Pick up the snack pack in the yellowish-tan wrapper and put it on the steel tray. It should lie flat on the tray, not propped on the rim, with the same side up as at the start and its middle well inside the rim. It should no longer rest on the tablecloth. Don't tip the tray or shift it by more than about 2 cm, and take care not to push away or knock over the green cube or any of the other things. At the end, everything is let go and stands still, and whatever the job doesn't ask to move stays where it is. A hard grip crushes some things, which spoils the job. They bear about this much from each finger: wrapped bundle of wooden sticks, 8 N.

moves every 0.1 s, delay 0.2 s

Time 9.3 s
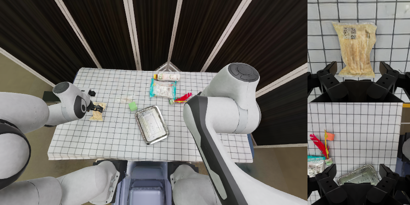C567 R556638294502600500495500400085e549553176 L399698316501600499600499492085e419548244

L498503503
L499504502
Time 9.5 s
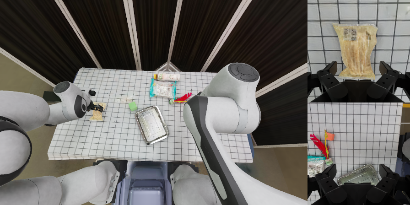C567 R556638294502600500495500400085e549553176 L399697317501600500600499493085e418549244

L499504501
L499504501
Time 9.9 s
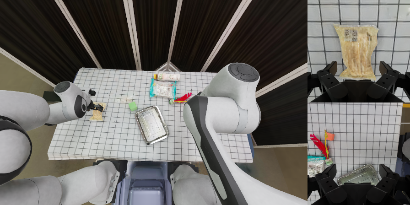C567 R556638294502600500495500400085e549553176 L399698317500600500600500493085e418549245

hold
hold
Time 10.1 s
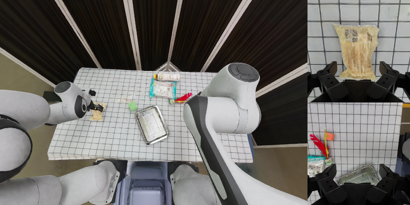C567 R556638294502600500495500400085e549553176 L399698317500600500600500494085e418549245

hold
hold
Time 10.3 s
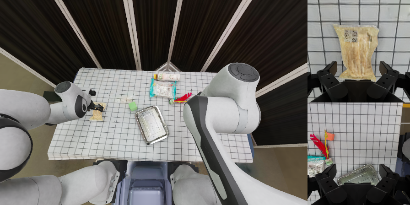C567 R556638294502600500495500400085e549553176 L399699318500600500600500494085e418549246

hold
L500507500
L500514501
L500521500
L500526500
L499525500
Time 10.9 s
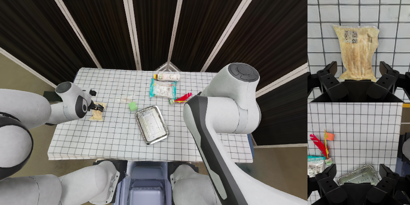C567 R556638294502600500495500400085e549553176 L399701318500600500600500493085e417550248

L498523500
L497517501
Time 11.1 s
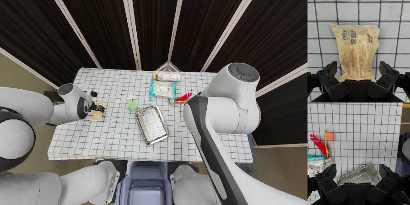C567 R556638294502600500495500400085e549553176 L400704318500600500600500493085e416552251

L496512501
L496507501
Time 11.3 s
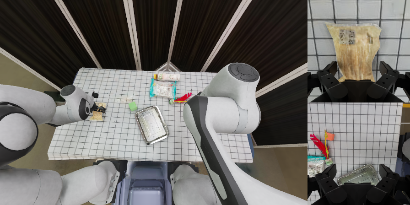C567 R556638294502600500495500400085e549553176 L400707318500600500600500493085e415553253

L496504501
L496502500500500501488
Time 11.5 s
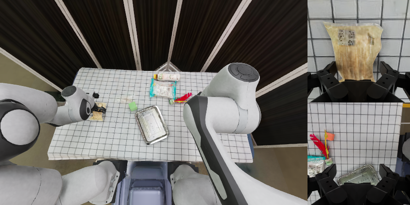C567 R556638294502600500495500400085e549553176 L400709318501600500600499493085e414554255

L496502500500500501488
L497501499500500501492
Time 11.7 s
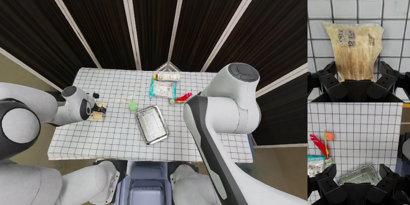C567 R556638294502600500495500400085e549553176 L400709318501600500600499493081e414554255

L497501499
L498501499
